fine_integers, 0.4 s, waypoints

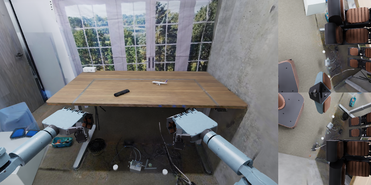R 431 -150 112, 0 0 -100, -100 8 0, 64, tips -74 -67 113, -88 -141 119, -66 -155 116, -14 -82 61, 5 -92 53. L 467 242 101, 0 -1 -100, 99 14 0, 62, tips -75 71 110, -84 142 115, -61 155 113, -12 82 61, 8 92 53. Base. Camera 50 0 526, 88 1 -47, 1 -100 0
43062,-15013,11171,21265,-23093,64,6357,-7406,-6706,11296,-8831,-14107,11890,-6586,-15469,11616,-1414,-8153,6142,546,-9171,5254,46749,24196,10073,20529,23709,-129,6166,-7484,7101,11009,-8354,14202,11526,-6055,15468,11347,-1204,8244,6140,825,9171,5265,0,0,0

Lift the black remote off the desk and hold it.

43056,-15002,11166,21270,-23089,62,6548,-7400,-6751,11264,-8834,-14111,11890,-6552,-15398,11617,-1415,-8162,6164,547,-9178,5272,46750,24205,10066,20531,23709,-126,6500,-7472,7141,10980,-8335,14162,11523,-6039,15429,11346,-1202,8225,6096,825,9177,5283,1097,-1,0
